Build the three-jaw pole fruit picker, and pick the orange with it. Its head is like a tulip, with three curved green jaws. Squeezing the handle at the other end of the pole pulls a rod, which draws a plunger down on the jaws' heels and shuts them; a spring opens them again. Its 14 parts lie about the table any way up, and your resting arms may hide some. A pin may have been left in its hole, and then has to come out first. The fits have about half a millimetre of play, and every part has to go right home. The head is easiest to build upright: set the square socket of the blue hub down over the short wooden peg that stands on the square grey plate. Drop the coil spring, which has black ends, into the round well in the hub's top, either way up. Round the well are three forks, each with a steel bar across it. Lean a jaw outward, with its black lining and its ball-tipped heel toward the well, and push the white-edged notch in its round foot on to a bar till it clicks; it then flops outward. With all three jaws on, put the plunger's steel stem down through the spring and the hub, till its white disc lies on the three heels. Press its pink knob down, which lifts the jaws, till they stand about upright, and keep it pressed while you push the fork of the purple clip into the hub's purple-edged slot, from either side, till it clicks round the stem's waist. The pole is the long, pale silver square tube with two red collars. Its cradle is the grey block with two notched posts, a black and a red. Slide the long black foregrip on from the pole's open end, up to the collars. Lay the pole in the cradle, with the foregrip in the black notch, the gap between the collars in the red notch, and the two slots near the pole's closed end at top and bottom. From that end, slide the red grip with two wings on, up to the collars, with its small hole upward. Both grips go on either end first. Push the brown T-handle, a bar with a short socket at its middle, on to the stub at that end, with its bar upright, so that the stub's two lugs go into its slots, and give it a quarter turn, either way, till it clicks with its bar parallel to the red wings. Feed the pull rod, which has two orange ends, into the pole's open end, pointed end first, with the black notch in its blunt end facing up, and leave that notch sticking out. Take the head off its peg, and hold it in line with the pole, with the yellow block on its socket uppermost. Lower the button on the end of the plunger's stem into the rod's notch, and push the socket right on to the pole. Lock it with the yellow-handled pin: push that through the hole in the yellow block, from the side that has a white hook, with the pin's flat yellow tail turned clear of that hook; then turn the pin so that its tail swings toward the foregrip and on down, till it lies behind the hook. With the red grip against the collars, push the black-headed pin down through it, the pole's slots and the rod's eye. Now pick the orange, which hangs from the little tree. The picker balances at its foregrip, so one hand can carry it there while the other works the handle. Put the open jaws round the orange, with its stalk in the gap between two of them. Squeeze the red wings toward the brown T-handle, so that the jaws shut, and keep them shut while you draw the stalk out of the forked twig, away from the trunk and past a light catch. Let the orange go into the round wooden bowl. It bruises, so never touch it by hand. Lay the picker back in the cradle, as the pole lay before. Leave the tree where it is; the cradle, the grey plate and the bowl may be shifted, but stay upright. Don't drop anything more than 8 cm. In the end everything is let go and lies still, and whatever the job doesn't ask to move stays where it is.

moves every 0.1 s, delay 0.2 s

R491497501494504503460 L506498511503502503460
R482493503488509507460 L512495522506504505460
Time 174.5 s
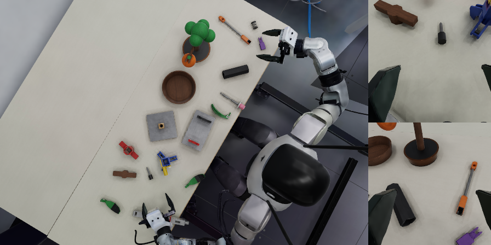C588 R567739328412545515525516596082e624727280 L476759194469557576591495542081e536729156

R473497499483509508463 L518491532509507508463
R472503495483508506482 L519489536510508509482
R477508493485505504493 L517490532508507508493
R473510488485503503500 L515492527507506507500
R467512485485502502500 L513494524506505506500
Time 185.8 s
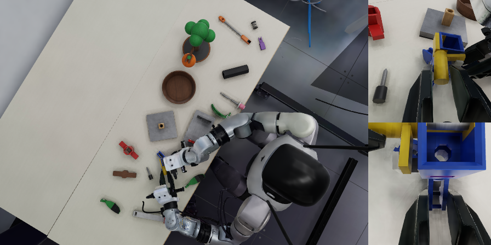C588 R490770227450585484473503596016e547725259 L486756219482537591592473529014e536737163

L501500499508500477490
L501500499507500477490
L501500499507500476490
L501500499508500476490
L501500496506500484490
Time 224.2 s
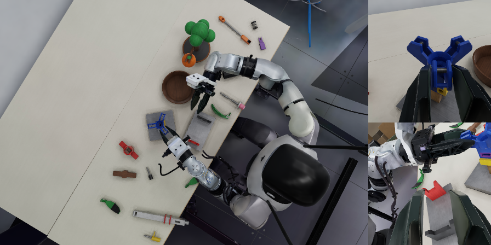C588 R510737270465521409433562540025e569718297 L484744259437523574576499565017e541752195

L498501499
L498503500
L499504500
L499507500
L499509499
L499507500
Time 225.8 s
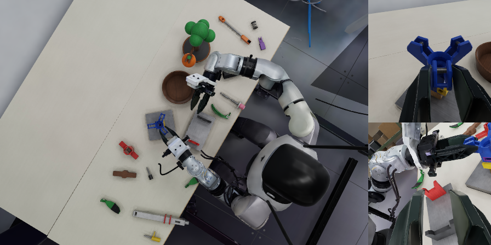C588 R510737270465521409433562540025e569718297 L484748259437521575576499565017e543752194

hold
hold
L500494501499500499490
L499487501498499498490
L500489501
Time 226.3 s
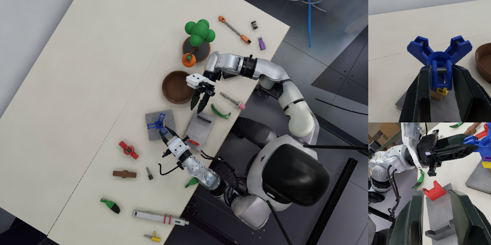C588 R510737270465521409433562540025e569718297 L484747259437521575576499565017e543752194

L500495499
L499501498
hold
hold
hold
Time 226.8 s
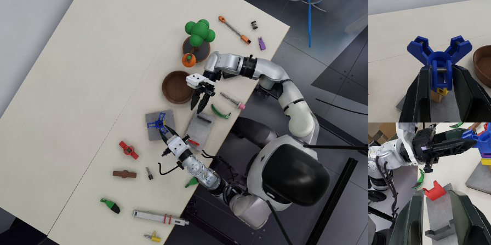C588 R510737270465521409433562540025e569718297 L484744259437523574576499565017e541752196

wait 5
L499501499
L499502499
L499504500500499500490
L500507500
L500510500
L501507500
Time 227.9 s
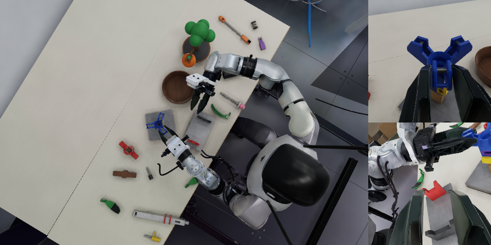C588 R510737270465521409433562540025e569718297 L483745259436523573575499566017e541752196

L501507501
L501508501
L501508501
L502511501
L502514500
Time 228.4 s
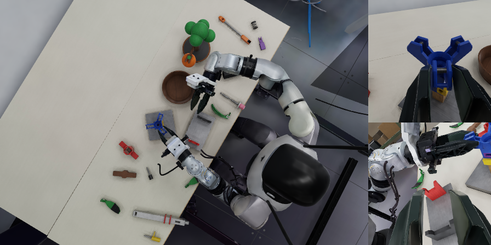C588 R510737270465521409433562540025e569718297 L482746259435521573575499566017e542752195

L502514500498501498490
L502517499497501497490
L503519499497500496490
L500500500500500500490
hold
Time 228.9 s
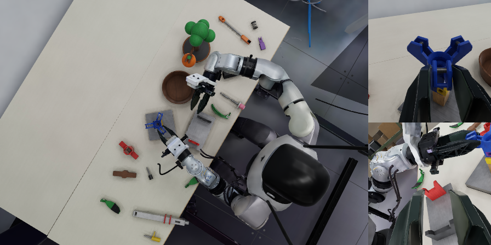C588 R510737270465521409433562540025e569718297 L482746259435518574575500566017e543752195

hold
L501502500
L501502500
L505498499498501498490
L508494498496502495490
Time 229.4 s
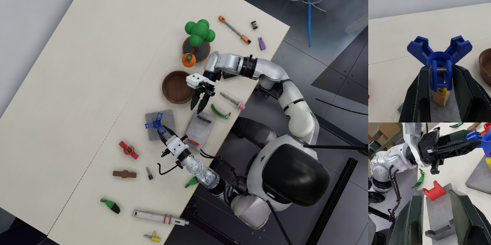C588 R510737270465521409433562540025e569718297 L482746259435518574575500566017e542752195

L507494499497501496490
L504496500
hold
hold
hold
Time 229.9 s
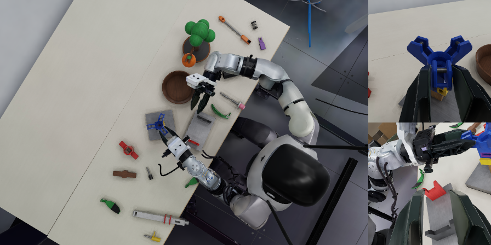C588 R510737270465521409433562540025e569718297 L484745258436524573575500566017e541752195

L500501501
L500503501501501499490
L499505502
L499507502501501498490
L499508501
L500508500
L500506500
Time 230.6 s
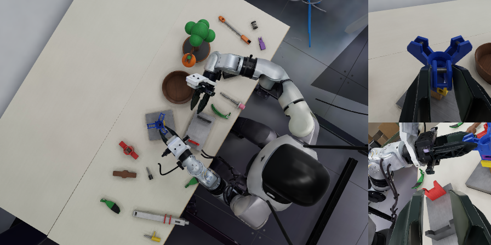C588 R510737270465521409433562540025e569718297 L484746259437524574576499565017e542752195

L500508500
L500510500
L501509500
L501509500
L501510499
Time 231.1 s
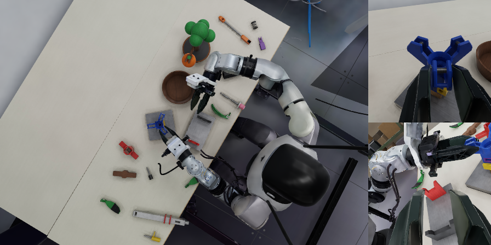C588 R510737270465521409433562540025e569718297 L483749259437523574576498565017e543752194

L501509499
L501507500
L501506500
L501505500
L501505500
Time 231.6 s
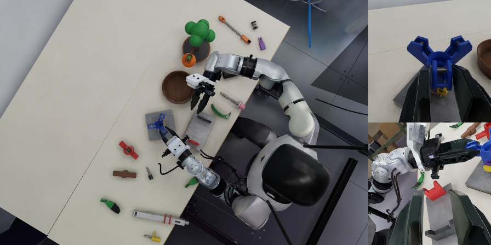C588 R510737270465521409433562540025e569718297 L483750259437522574576498565017e544752194

L501505500
L501504500
L501503500
L501503500
L501503500
L501502500
L501502500
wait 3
R508504510503507497507 L500500500
R515508521506514495507 L500499501500501500490
R521509526506518494505 L500498501501501500514
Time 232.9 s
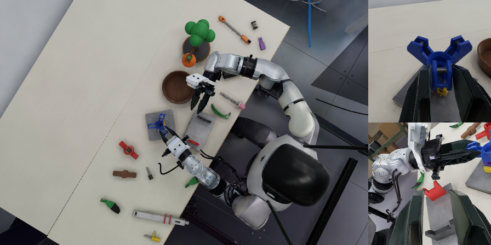C588 R511737271464522410434562542027e571718297 L483751259437523574576498565017e544752194

R520506524506518495500 L500499501501500500509
R520506525506519495500 L498495501502499502505
R520505525506519495500 L496491501503499503500
R520505526506520495500 L501488494502499503500
R520505528506520495500 L508488488502499502500
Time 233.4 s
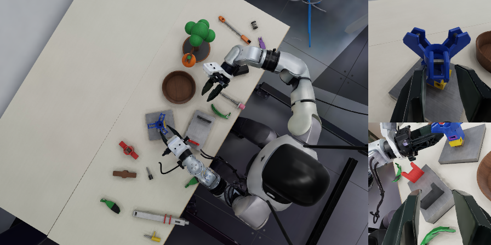C588 R521743284443537426456562565032e587716301 L484753259438526574576497564026e545752193

R520506528507520495500 L513488483
R519506529507520496500 L514488483
R519505530507520496500 L509489490
R519504531507520496500 L503492496
R519505532508520495500 L500495500
